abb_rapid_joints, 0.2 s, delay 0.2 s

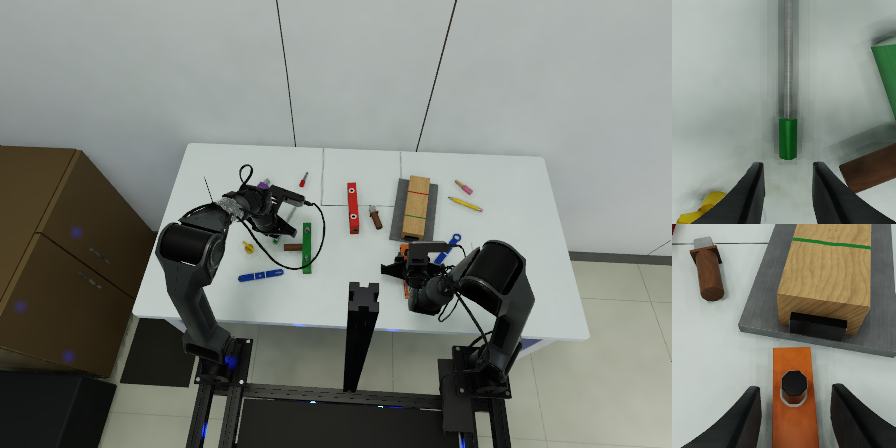R joints 55 105 -22 61 -47 -12, 280 -151 39, 77 3 -64, 4 -100 1, 40. L joints -13 103 -59 0 42 7, 330 227 57, 9 -3 -100, -36 -93 0, 27. Camera -179 21 1016, 49 3 -87, 4 -100 -1
T_ROB_R: MoveAbsJ [55.1,105.3,-22.1,60.7,-47.0,-12.3], vmax, fine, tool0;
T_ROB_R: g_MoveTo 39.9;
T_ROB_L: MoveAbsJ [-12.6,102.9,-58.7,-0.2,42.4,6.8], vmax, fine, tool0;
T_ROB_L: g_MoveTo 27.0;

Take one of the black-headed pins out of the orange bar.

T_ROB_R: MoveAbsJ [53.2,106.6,-22.7,57.6,-46.9,-10.4], vmax, fine, tool0;
T_ROB_R: g_MoveTo 32.0;
T_ROB_L: g_MoveTo 27.9;
